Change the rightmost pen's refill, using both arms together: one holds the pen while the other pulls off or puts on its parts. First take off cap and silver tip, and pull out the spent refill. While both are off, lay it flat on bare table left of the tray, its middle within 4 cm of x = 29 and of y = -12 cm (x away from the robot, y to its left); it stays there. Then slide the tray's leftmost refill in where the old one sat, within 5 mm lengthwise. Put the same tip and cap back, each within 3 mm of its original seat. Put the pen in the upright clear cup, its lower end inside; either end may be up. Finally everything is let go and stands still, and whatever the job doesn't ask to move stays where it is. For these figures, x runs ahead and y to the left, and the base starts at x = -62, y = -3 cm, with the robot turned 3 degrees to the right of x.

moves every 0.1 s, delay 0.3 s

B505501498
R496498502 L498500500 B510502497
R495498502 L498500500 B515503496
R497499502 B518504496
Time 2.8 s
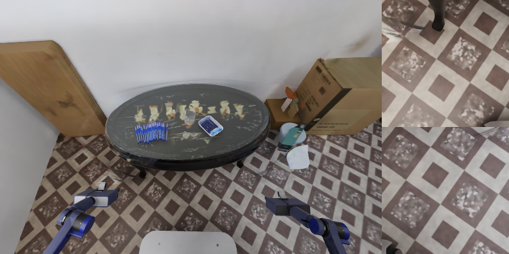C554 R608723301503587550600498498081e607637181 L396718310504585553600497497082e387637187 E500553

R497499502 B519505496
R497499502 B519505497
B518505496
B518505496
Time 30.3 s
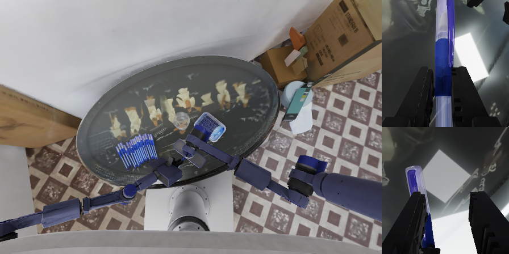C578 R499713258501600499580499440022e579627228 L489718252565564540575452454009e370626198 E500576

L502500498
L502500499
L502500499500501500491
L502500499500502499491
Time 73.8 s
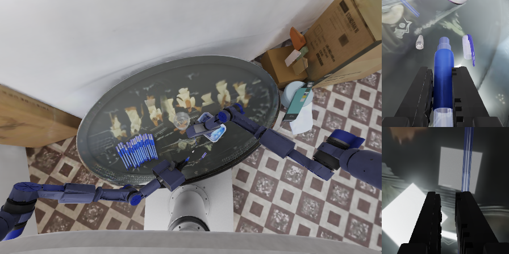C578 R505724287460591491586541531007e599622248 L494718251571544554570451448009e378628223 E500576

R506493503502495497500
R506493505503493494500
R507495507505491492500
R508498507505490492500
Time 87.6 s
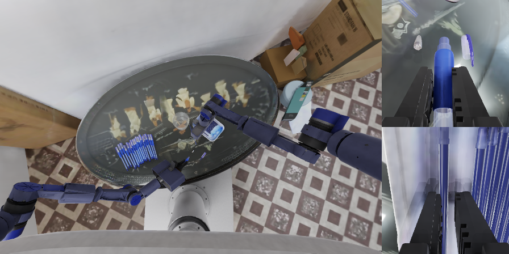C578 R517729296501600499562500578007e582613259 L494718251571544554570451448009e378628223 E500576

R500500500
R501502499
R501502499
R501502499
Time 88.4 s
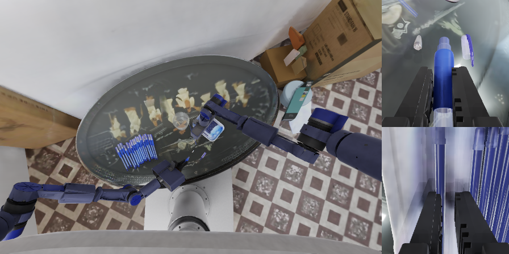C578 R516730296500600499562500578007e582612259 L494718251571544554570451448009e378628223 E500576

R499501501
R498501502
R498501501
R499500501
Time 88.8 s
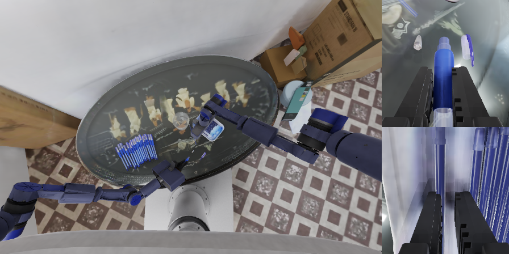C578 R516730296500600499563501578007e581612259 L494718251572544554570451448009e378628223 E500576

R500500501501500500493
R500500500500500500493
hold
hold
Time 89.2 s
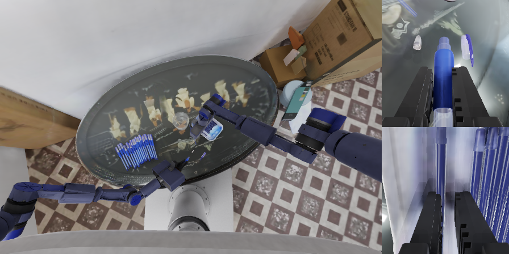C578 R514729296500600500562500578000e580612259 L494718251571544554570451448009e378628223 E500576

hold
hold
hold
hold
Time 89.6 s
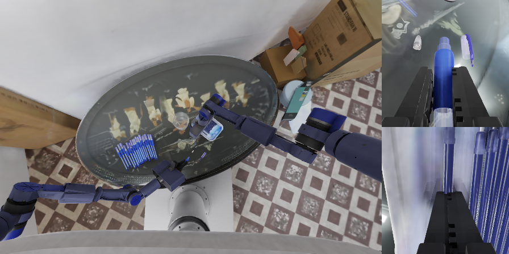C578 R514730296500600499562501578000e580612259 L494718251571544554570451448009e378628223 E500576

hold
R501498498
R501496497
R502496497
R500495498
R500497499500500500514
R500499500500500500508
hold
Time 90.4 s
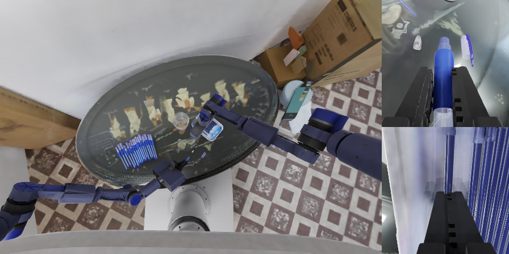C578 R515728296500600500562500578000e582613259 L494718251571544554570451448009e378628223 E500576

hold
hold
hold
hold
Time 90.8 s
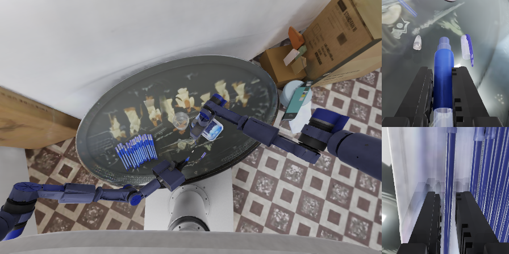C578 R515728296500600500562500578007e582613259 L494718251571544554570451448009e378628223 E500576

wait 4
R500500503502500499500
R499501506504500498500
R498500504
R498500504502500499500
R499501505503500498500
R499501504
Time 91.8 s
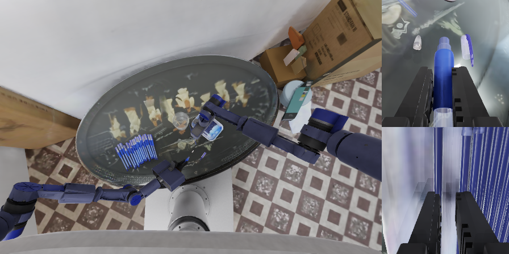C578 R516728296502600502562497578007e582613259 L494718251571544554570451448009e378628223 E500576

R499502501
R499503500
R499503500
R499502499
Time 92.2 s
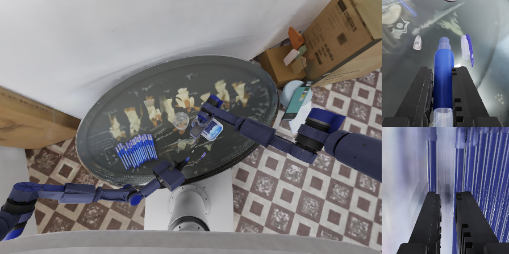C578 R516729298504600505562494578007e580612259 L494718251571544554570451448009e378628223 E500576

R499501497
R498501497
R500499497
R503497498
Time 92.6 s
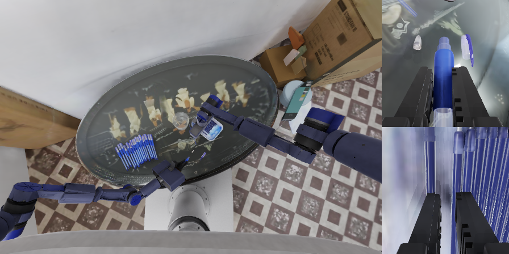C578 R516729298504600505562493578007e579612259 L494718251571544554570451448009e378628223 E500576

R502496500
R501495502
R499497500499500501500
R499500499497500502500
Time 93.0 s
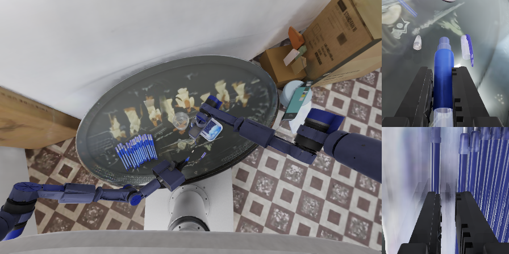C578 R515729297504600505562493578007e580612259 L494718251571544554570451448009e378628223 E500576

R499501498497500502500
R498500498497501502500
R498500498497500502500
hold
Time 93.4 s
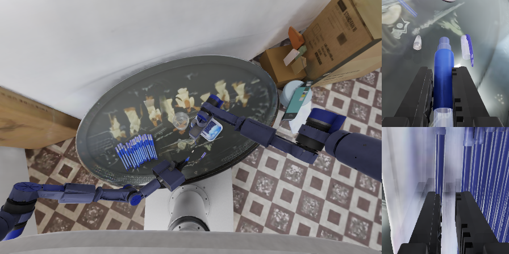C578 R515728296502600502562497579007e581612259 L494718251571544554570451448009e378628223 E500576

hold
hold
hold
R500501499
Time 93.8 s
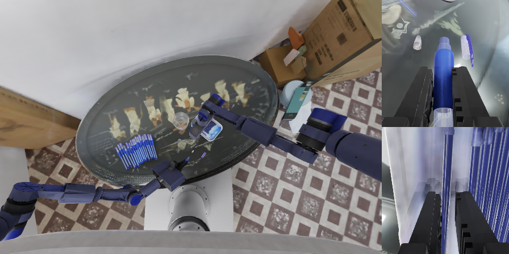C578 R514728296500600500562500579007e581612259 L494718251571544554570451448009e378628223 E500576

R501502499
R501502499
R500502498
R500502498
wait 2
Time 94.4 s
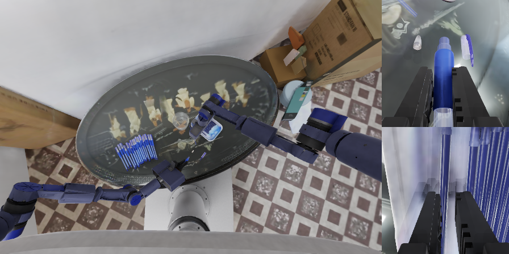C578 R514728296500600500562500578007e581612259 L494718251571544554570451448009e378628223 E500576

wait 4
R499499501
R498499501
R498499501
R498500501
R498500501
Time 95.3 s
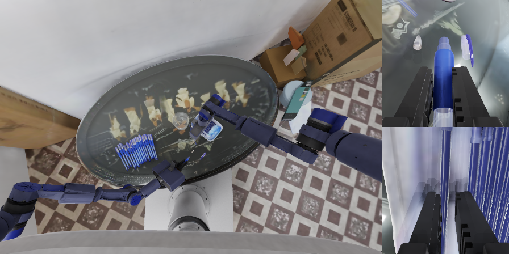C578 R515729296500600500562500578007e581612259 L494718251571544554570451448009e378628223 E500576

hold
hold
hold
hold
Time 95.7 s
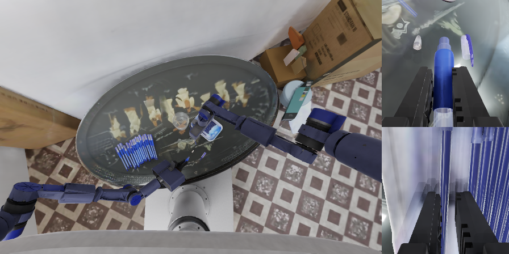C578 R514729296500600499562500578007e580612259 L494718251571544554570451448009e378628223 E500576

R500500499
R500501498
R500502498
R499501498
R499501498
R500501498
hold
R500501500
R500502500
R499502500
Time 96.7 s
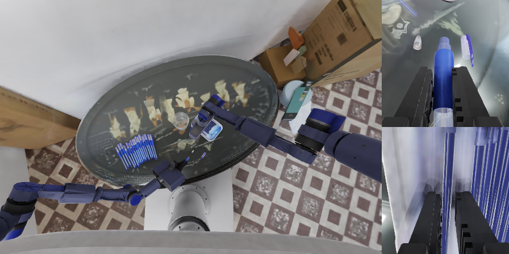C578 R514729295500600500562500578007e580612259 L494718251571544554570451448010e378628223 E500576

hold
R500502499
R500503500
R500502500
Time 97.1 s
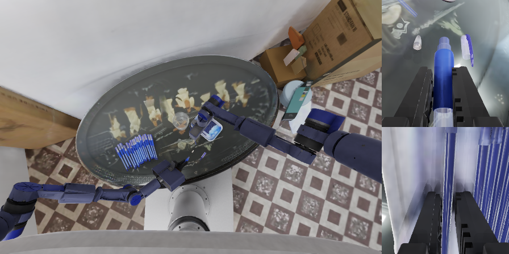C578 R514730295500600500562500578007e579612259 L494718251571544554570451448010e378628223 E500576

R500501500500500500493
R500500500500500500493
hold
hold
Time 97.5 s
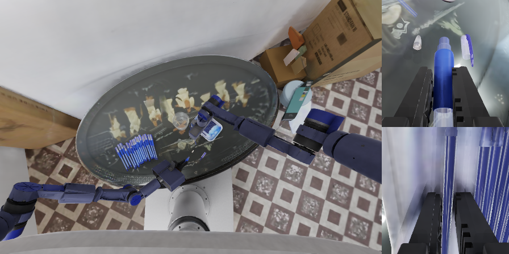C578 R514730296500600500563500578003e579612259 L494718251571544554570451448010e378628223 E500576

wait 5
R502496499
R504492498
R504489498
R504487499
